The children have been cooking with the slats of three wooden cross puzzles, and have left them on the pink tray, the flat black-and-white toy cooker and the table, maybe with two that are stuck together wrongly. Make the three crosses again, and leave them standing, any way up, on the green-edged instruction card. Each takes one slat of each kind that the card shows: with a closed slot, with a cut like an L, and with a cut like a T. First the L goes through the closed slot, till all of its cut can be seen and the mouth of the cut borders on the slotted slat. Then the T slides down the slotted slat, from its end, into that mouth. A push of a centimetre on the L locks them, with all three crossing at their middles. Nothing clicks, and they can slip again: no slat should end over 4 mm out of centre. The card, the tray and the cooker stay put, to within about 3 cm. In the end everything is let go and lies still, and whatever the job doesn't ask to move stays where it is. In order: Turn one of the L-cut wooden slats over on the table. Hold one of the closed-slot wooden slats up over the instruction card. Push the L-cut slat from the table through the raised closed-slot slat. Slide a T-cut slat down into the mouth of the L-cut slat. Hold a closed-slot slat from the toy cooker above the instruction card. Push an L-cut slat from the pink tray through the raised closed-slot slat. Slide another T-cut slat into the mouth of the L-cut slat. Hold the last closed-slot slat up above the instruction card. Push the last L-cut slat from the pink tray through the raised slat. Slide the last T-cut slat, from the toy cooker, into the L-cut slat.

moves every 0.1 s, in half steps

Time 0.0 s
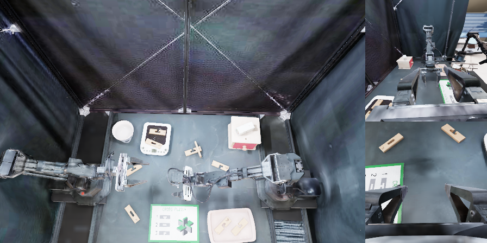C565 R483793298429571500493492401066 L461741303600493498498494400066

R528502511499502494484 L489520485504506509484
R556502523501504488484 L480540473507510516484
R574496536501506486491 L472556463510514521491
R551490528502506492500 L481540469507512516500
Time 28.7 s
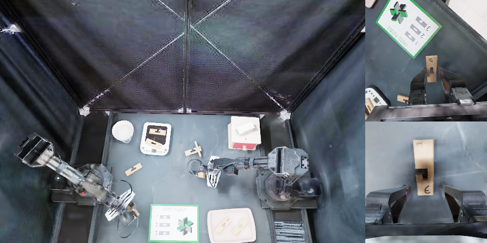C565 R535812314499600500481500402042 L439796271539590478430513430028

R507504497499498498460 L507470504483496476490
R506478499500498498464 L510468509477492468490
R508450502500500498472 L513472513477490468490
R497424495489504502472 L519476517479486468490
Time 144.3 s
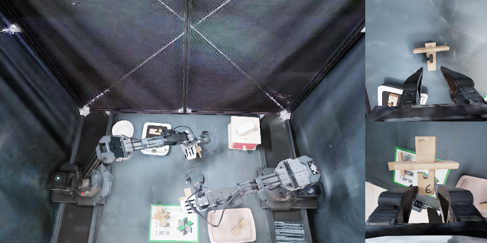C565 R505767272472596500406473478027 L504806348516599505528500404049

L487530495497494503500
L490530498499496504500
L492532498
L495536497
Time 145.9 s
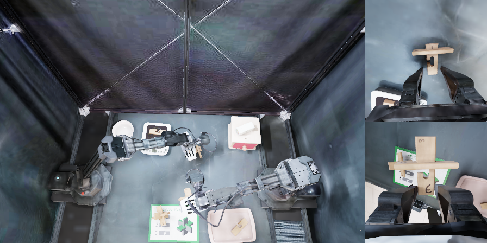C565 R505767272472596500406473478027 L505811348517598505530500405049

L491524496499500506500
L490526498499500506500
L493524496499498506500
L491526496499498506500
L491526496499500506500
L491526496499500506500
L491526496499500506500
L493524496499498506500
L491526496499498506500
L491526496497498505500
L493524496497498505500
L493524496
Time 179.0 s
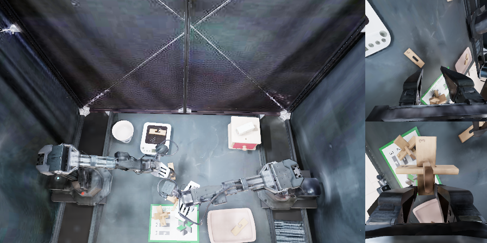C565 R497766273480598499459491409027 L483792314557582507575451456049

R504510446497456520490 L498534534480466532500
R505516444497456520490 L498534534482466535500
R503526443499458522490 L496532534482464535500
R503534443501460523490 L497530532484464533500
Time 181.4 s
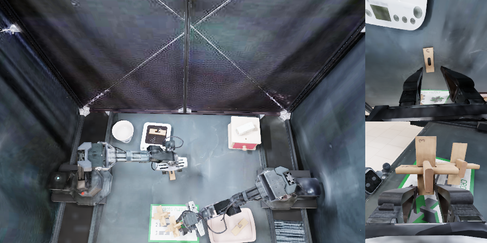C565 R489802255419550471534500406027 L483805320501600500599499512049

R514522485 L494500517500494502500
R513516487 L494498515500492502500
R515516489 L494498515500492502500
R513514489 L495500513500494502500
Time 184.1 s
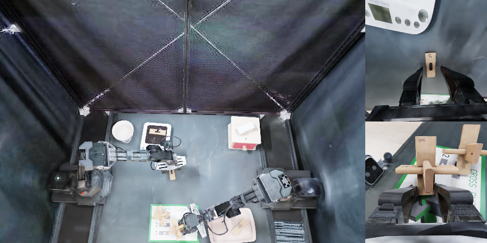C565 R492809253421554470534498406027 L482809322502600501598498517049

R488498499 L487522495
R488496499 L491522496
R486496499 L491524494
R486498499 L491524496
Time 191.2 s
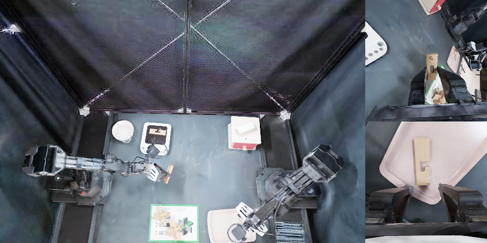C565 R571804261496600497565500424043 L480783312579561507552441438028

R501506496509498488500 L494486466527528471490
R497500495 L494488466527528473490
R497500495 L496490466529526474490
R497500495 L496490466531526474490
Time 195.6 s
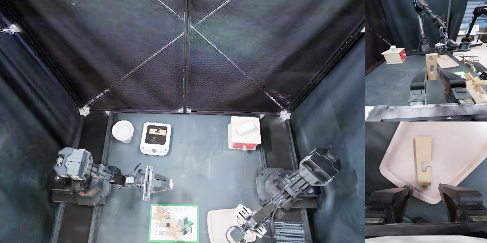C565 R570805260500600500565500424043 L484774297600499492492500400028

R503524503 L495504495
R509530506500504500500 L495506495
R511528507500504498500 L495504495
R511522507 L497506497
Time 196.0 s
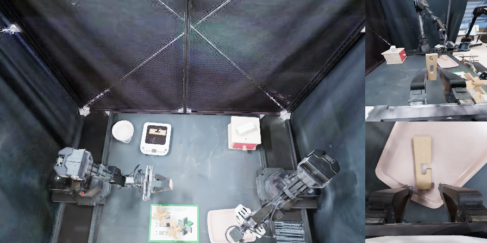C565 R571809260499600499564500423043 L484774297600499492492500400028

R507520506 L497504497
R505520505 L495506495
R505520505 L497504497
R505520505 L497506497
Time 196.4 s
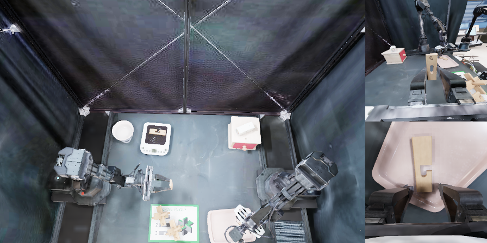C565 R571811260499600499563500423043 L484774297600499492492500400028

R505516505 L497506497
R505510505 L497506497
R507506506 L497504497
R507506506 L497504497
R505506505 L497504497
R506506508 L497504497
R506506508 L497504497
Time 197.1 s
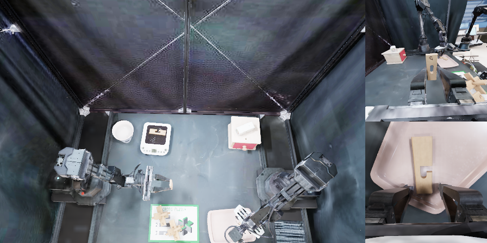C565 R571812260499600499563500423043 L484774297600499492492500400028

R505506505 L497504497
R507506506 L497504497
R507506506 L496504499
R507506506 L496502499
R507506506 L496502499
R506506508 L498504500
R506506508 L498504500
R507506506 L498504500
R507506506
R506506508
R506506508
R507506506
R507506506
R507506506
R507506506
R506506508
R501508502502504499493
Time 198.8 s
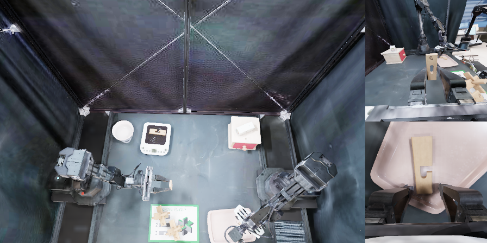C565 R571812260499600499563500423043 L484774297600499492492500400028

R496508499502504499493
R494506499502502500460
R496506501500502500462
R490506508502502500472
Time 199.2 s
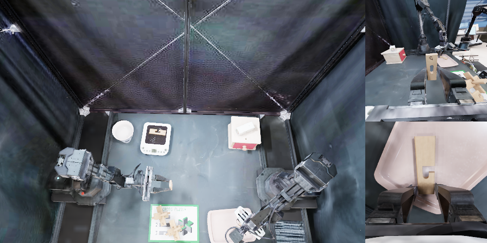C565 R571812259500600500563500423028 L484774297600499492492500400028

R490506506502502500473
R492506508502504500473
R490506506
R492506508
R492506508
R492506508
R492478508
R492450508
R484430509492512500490
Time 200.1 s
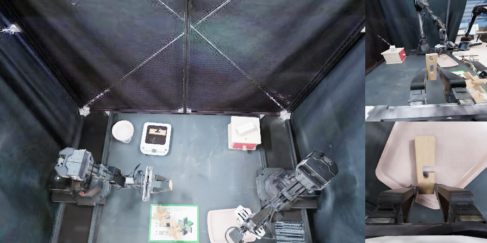C565 R571808260501600500563500422028 L484774297600499492492500400028

R477426509482520498490
R469434517478530491490
R464444520479534485490
R460450523477538482490
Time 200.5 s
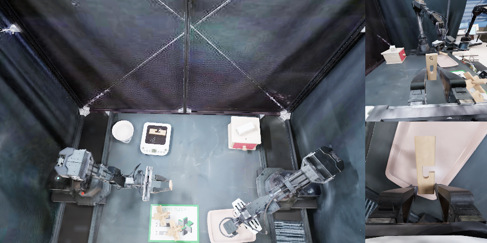C565 R566798262507599489549487414028 L484774297600499492492500400028

R455452525475536482490
R450454527473536485490
R448456529473536485490
R443458532471534485490
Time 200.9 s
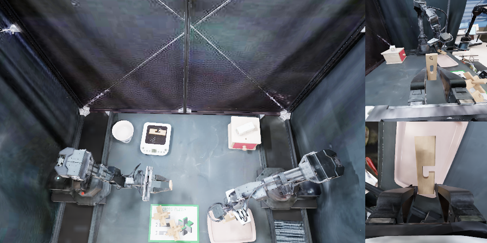C565 R558790267512595472528469409028 L484774297600499492492500400028

R439458533468532486490
R434458536463530489490
R434458536463528493490
R429458539460524495490
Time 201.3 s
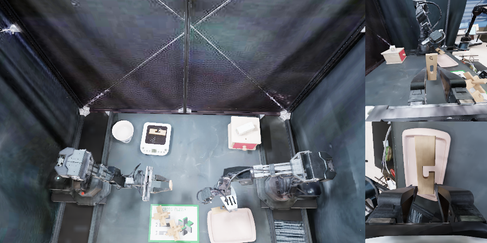C565 R548784273512586451510450414028 L484774297600499492492500400028

R429458539460520497490
R451470526471514499490
R451470526470512503490
R442466528464510506490
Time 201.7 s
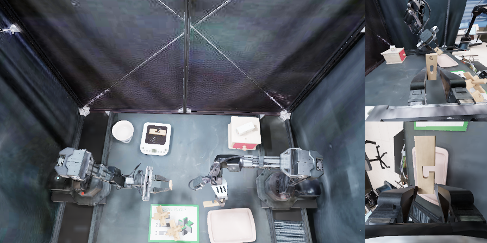C565 R538780278508575435503434425028 L484774297600499492492500400028

R453472526472510506490
R450470531470508507490
R444466530463506510490
R434462536458506515490
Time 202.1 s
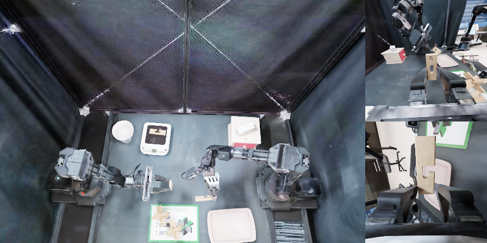C565 R530776282504564423502423436028 L484774297600499492492500400028

R433464540455506518490
R438466535456504521490
R444466530458502521490
R462472522472502516490
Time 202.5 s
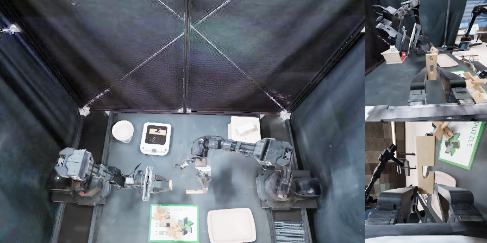C565 R519773288496541409509409459028 L484774297600499492492500400028

R467472519474500516490
R469474517471498518490
R472476516473500518490
R476476517475500519490
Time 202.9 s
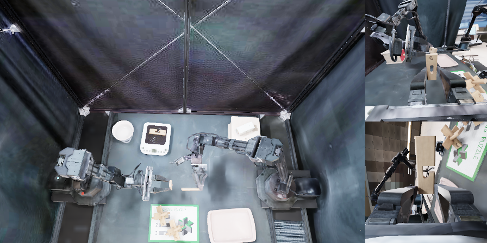C565 R515771290495528404515405472028 L484774297600499492492500400028

R478476515475500519490
R480476514477500517490
R483476512480502516490
R483476512477502517490
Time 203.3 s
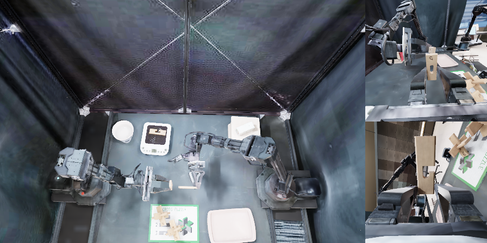C565 R511770291494514401523404485028 L484774297600499492492500400028

R483478512471500520490
R485478511473500518490
R489480510482502514490
R494480507491502510490
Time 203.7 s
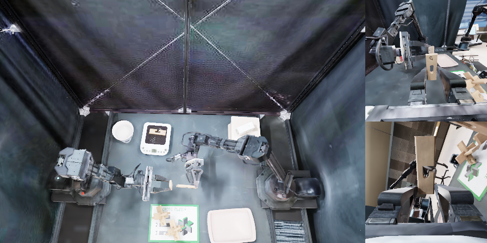C565 R509770292494501400528404497028 L484774297600499492492500400028

R498480508496502507490
R500482508498502508490
R500482508498502508490
R500482508498502508490
R499482506499502506490
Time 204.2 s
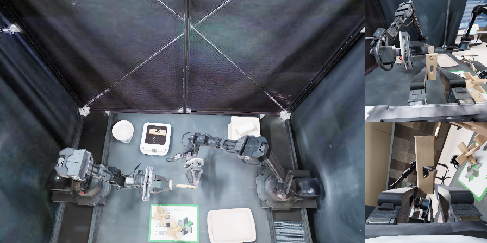C565 R509770292494500400529404498028 L484774297600499492492500400028

R500482508499502506490
R500482508499502506490
R500482508499502506490
R499482506499502506490
R500482508499502506490
R499482506499502506490
R501482506499502506490
R499484506499502506490
R501484506499502506490
R501484504
R499484504
R499484504
R501486504
R501486504
R501486504
R501484504
R501484504
R500488502
R500486502
R501486502
R501486502 L509474496505500497490
R500488502 L518448492509502496490
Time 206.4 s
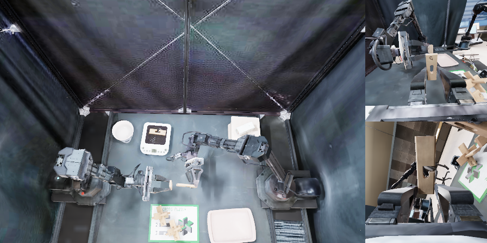C565 R509769292493499400530404499028 L484774296600500492492502400028

R499488504 L524442493508502494490
R501486502 L526452494504502493490
R501486502 L519470496
R500488502 L515478499
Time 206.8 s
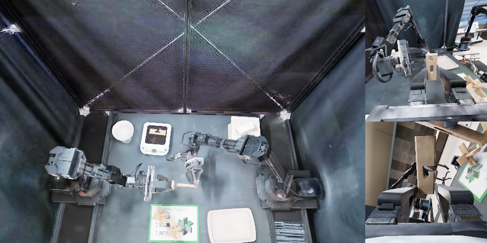C565 R509769292493499400530404499028 L486769295600499491491505401028

R500488502 L510482500
R501486502 L508482500
R500488502 L508484500
R500488502 L508482502
R500488502 L508484502
R500488502 L506484499
R501486502 L506484499
R500488502 L508482502
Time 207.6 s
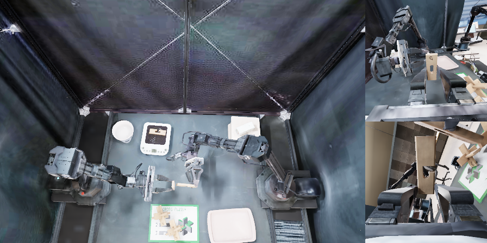C565 R509769292493499400530405499028 L487769295600499491491505401028

R501490502 L508484502
R500492500 L508484502
R500492500 L508484500
R500492500 L506484499
R500492500 L506484501
R500492500 L508484502
R500494500 L506484501
R500496500 L508484502
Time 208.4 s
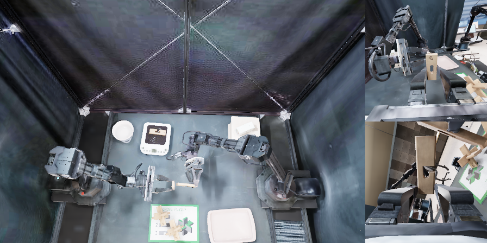C565 R509768293493499400531405499028 L487769295600499491491505401028

L508484500
L508484502
L506484499
L506484499
L508484502
L508484502
L508484502
L508484500
L508484500
L504486501
